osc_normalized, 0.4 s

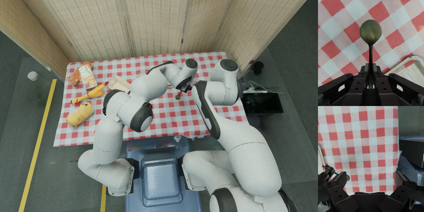R 340 -287 307, 1 2 -100, -100 2 -1, 85. L 522 -207 101, 6 1 -100, 55 84 4, 6. Camera -23 -8 1141, 38 -2 -93, -6 -100 0

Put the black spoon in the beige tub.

[0.000, 0.000, 0.000, 0.000, 0.000, 0.000, -1.00, -0.144, 0.305, 0.031, 0.096, -0.164, 0.423, 1.00]
